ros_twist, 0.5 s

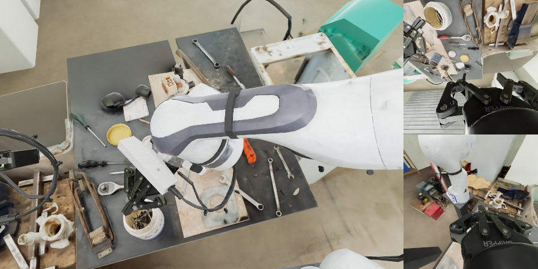R 251 166 242, -52 65 -55, 77 63 2, 4. L 348 358 382, 47 -1 -88, 0 100 0, 88. Camera 117 8 843, 46 -6 -89, -12 -99 0

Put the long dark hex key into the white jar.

right_twist: {linear: {x: -0.014, y: 0.025, z: -0.007}, angular: {x: 0.05, y: 0.04, z: -0.07}}
right_gripper: {position: 0.000}
left_twist: {linear: {x: 0.000, y: 0.000, z: 0.000}, angular: {x: 0.00, y: 0.00, z: 0.00}}
left_gripper: {position: 0.088}
